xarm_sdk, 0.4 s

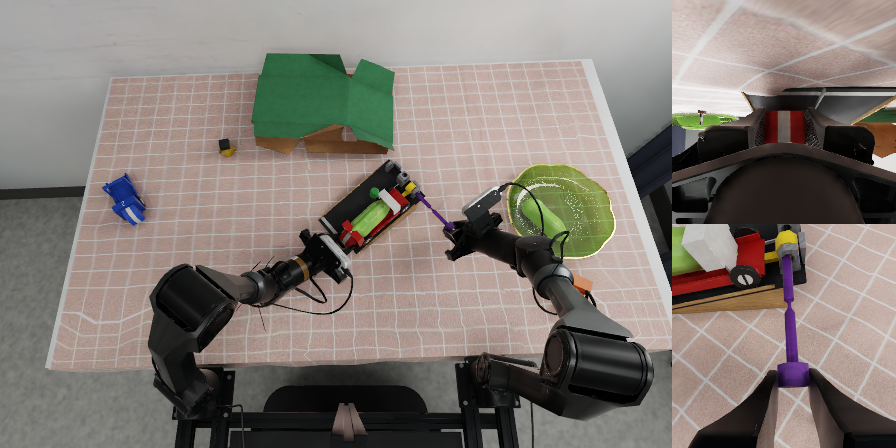R 307 -256 67, 52 38 -77, 58 -81 0, 21. L 298 -14 31, 53 -72 -45, 81 59 -1, 32. Camera -6 1 915, 37 0 -93, -4 -100 -2
right.set_servo_cartesian([307.4, -256.1, 67.1, -179.8, -39.9, 35.6])
right.set_gripper_position(181)
left.set_servo_cartesian([297.7, -13.7, 31.3, -179.3, 63.0, 127.0])
left.set_gripper_position(272)

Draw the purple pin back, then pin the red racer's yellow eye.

right.set_servo_cartesian([307.3, -256.1, 67.1, -179.7, -40.0, 35.5])
right.set_gripper_position(0)
left.set_servo_cartesian([297.6, -15.3, 22.5, -179.3, 64.6, 127.0])
left.set_gripper_position(0)
